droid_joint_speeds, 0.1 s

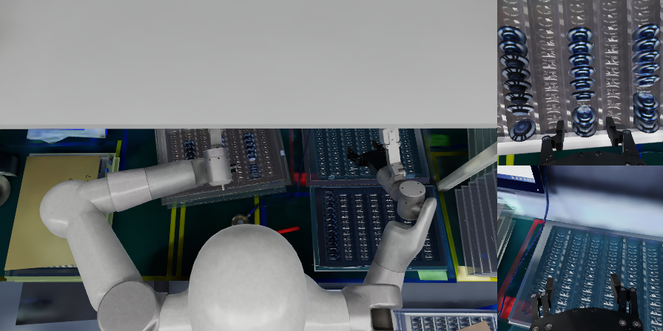R joints -5 14 25 -117 -14 54 53, 459 -335 170, 79 21 -58, 26 -97 0, 71. L joints -76 34 94 -105 -147 6 79, 413 92 113, 29 4 -96, 15 -99 1, 54. Camera 36 4 1222, 33 0 -94, -1 -100 -1

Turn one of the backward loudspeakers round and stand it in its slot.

[0.00, 0.00, 0.00, 0.00, 0.00, 0.00, 0.00, 0.00, 0.09, -0.08, 0.04, 0.27, -0.07, 0.24, -0.13, 0.25]
